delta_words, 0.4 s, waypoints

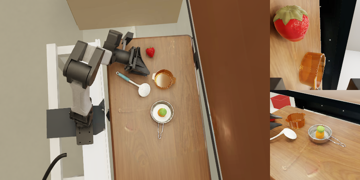R 44 1246 369, 94 31 -17, 30 -95 -5, 29. Camera 1298, 0 97 23, 100 0 0

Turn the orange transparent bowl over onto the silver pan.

R right 31 down 6 near 8 cw 1 tipleft 1 open 2
